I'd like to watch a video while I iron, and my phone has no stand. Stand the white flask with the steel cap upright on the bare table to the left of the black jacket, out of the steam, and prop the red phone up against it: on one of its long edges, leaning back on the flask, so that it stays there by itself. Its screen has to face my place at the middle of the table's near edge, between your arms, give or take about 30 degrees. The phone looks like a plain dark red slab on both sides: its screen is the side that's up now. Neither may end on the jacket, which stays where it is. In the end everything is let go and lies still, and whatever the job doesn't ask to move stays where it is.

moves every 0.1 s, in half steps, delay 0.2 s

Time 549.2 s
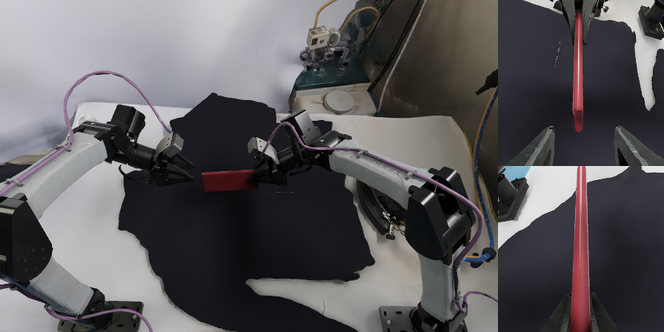C560 R504664334415549481494527596009 L469654333587549491506473404041

L500496504
hold
hold
hold
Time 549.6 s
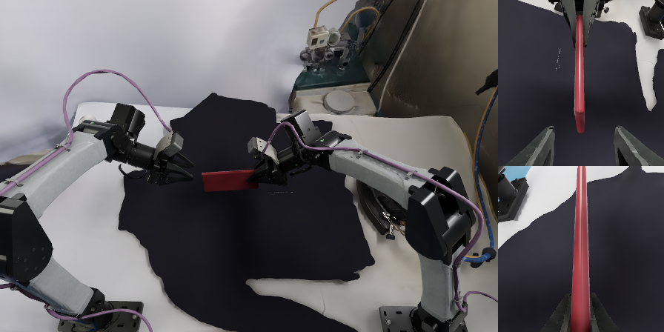C560 R504664334415549481494528596009 L469654334587549492506473404041

L510514499500498500500
L520526498500498498500
L534542495498498498495
L546552492496500496495
L550546496498498498495
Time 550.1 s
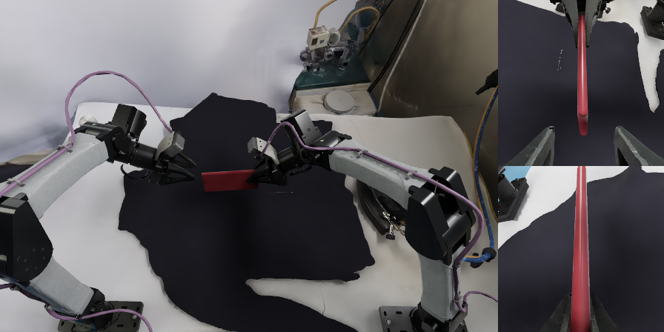C560 R504664334415549481494528596009 L471656334587549492506474404039

L548542500
L540532503
L531526506
L517520509500494502490
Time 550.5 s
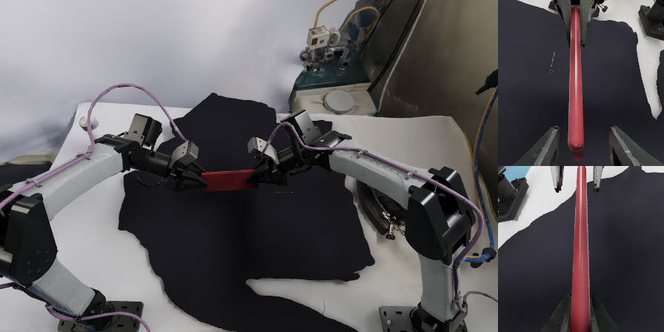C560 R504664334415549481494528596009 L479662332588547490503473404035

L506520505500494502490
L502518504498496502494
L500520500
L500518500
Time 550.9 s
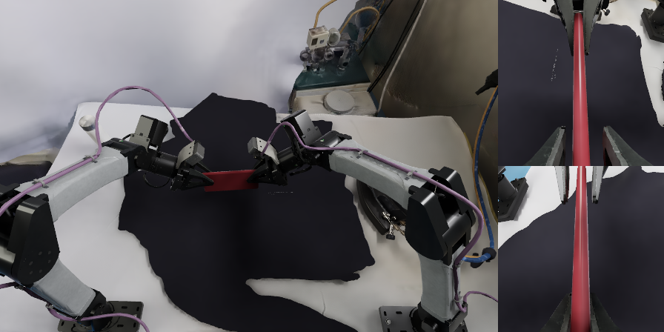C560 R504664334415549481494527596009 L481662333588546491504474404025

L500516498
L500514498498498504476
L500510498498498504476
L500504500500500502492
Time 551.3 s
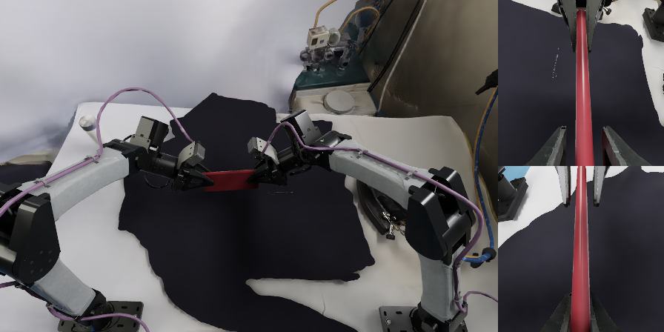C560 R504664334415549481494527596009 L481664333588547492505473404009

L500504498500500502492
L500504498500500502492
R500498500500500500536 L500504500
R500498500500500500537 L500504498
R500498500500500500526
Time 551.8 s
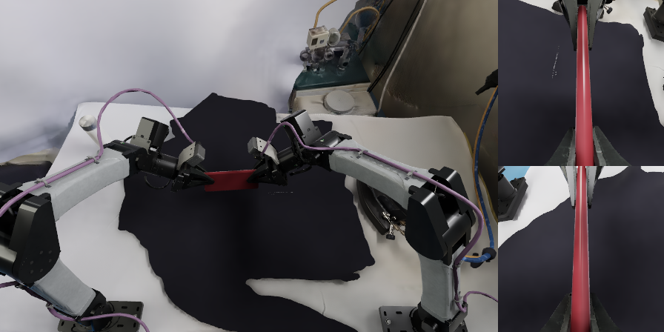C560 R504664334415549481494527596019 L481664333588548492506473404009

R502504496 L502486500
R504506496 L504480500503502492492
R504506496 L504480500501502492492
R504504498 L504480500501502492492
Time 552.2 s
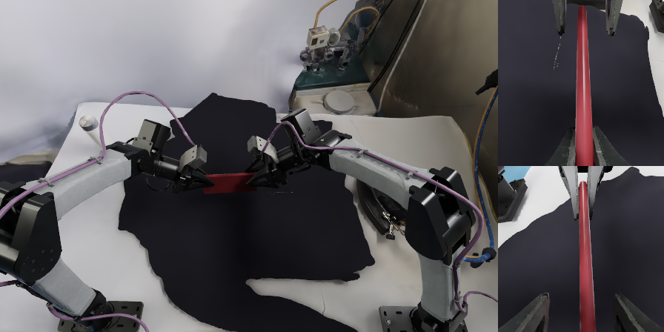C560 R503663334415549482494526596044 L481667333586551492508472404009

R524494500498500498511 L502482500501502492492
R546480504498500498511 L502482502503502494492
R577462512498498498524 L481488508504498496492
R598448516498498498518 L459496515504492498492
R595448512500496500521 L418506527506484500492
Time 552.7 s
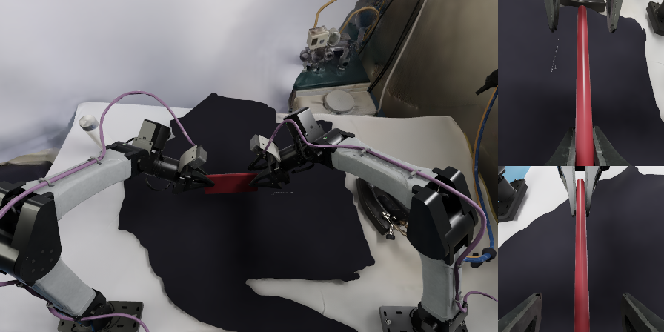C560 R508661336415549482495527596064 L481666332587549491506471404009

R583452503500494500512 L384516534506478502492
R559468489498492500511 L362522535506474502492
R543478486496492498505 L356524534508474503492
R522490480496492498500 L358524528508476503492
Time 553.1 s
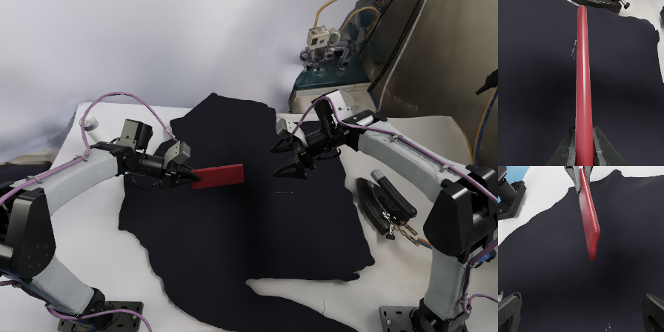C560 R523653342414549485498525597086 L465668340587549504519472406009

R511494483496494498500 L360528526506478503492
R505498486496496500500 L360532526504478502492
R503498490 L360540528500478502492
R503496490 L360540533500478502492
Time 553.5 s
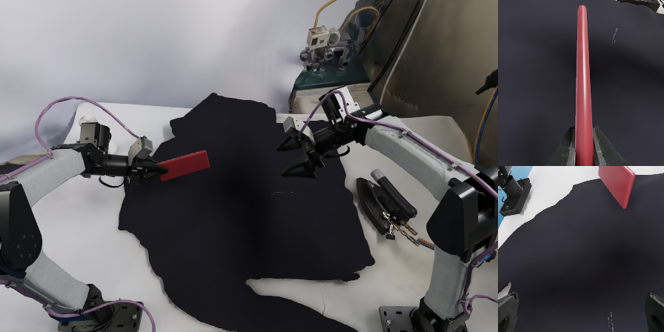C560 R525652340415550483496526596088 L440671347584549522536478410009

R501496490 L360534535502478502492
R501498492 L360532535504478502492
R502500494 L362532533502478502492
L368534531500478500492
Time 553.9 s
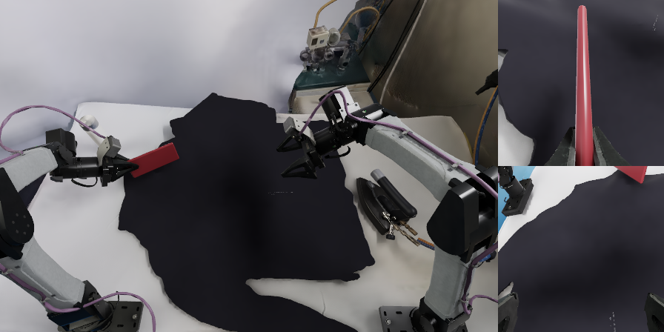C560 R525652339415549482495527596088 L415677355578550537551481416009

L372534531500478500492
L390538529498482498492
L404542530498484498492
L432548530496492496492
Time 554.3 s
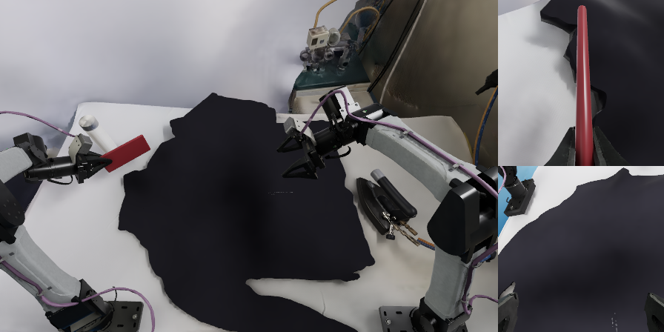C560 R525651339415549481494527596088 L391681362571550550564485424009

L454550528494496497492
L472544522494500495492
L483536513494502495492
L490524503494502495492
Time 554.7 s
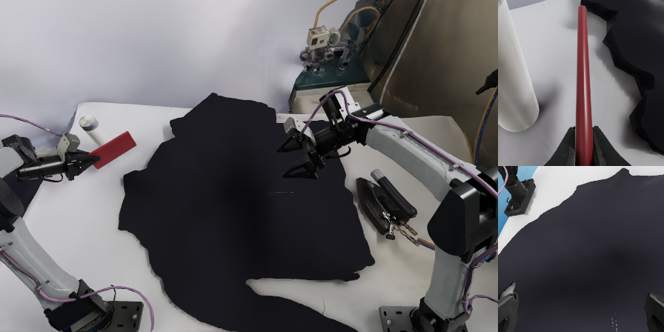C560 R525652339415549481494527596088 L381688368568550553567486427009

L496516494494500495492
L499512488494500495492
L501512488494500495492
L501512488494500495492
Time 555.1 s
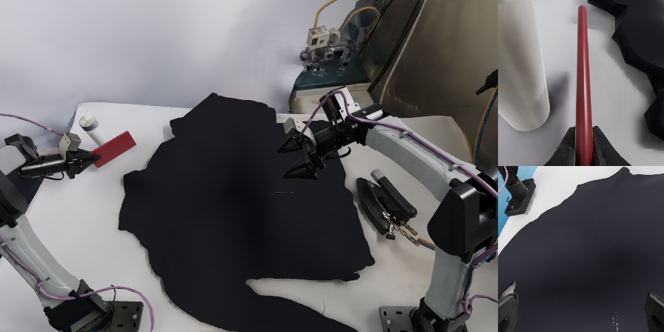C560 R525652339415549481494527596088 L380690370568550553567486427009

L501512488494500495492
L501512490494500495492
L501510492
L502506498
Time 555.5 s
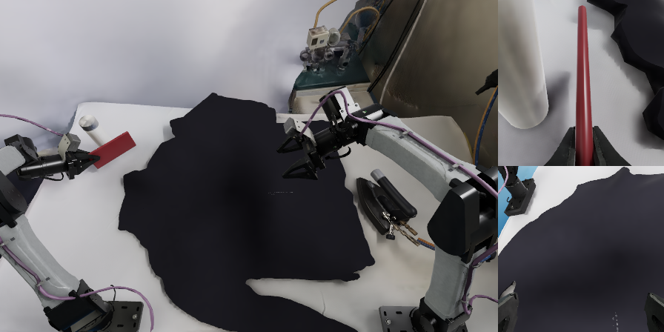C560 R525652339415549481494527596088 L380690369569551552567484427009

L502498500
L500494504
L500494502
L500496502
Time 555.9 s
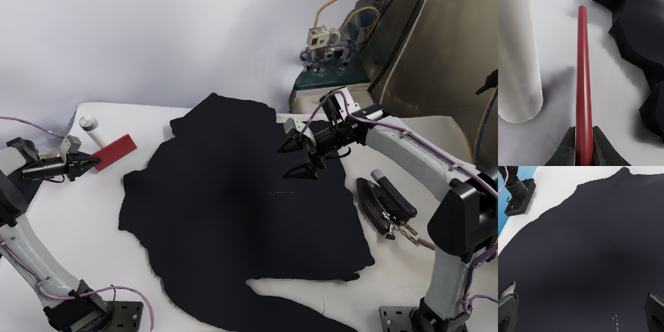C560 R525652339415549481494527596088 L380692368570550551566482427009

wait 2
L493504509
L487508515
L484516519
L485526513
